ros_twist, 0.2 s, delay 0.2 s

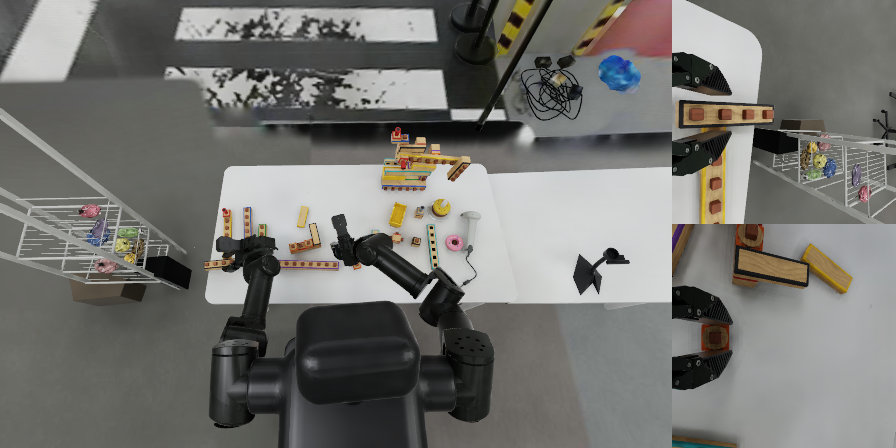R 479 7 32, 43 12 -89, 27 -96 0, 30. L 401 456 58, -6 72 -69, 100 8 0, 42. Camera 47 22 1337, 37 0 -93, -2 -100 -1

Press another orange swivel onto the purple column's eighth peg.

right_twist: {linear: {x: -0.046, y: 0.015, z: 0.028}, angular: {x: -0.01, y: 0.00, z: 0.66}}
right_gripper: {position: 0.000}
left_twist: {linear: {x: 0.050, y: -0.033, z: 0.014}, angular: {x: -0.13, y: 0.09, z: -0.61}}
left_gripper: {position: 0.043}
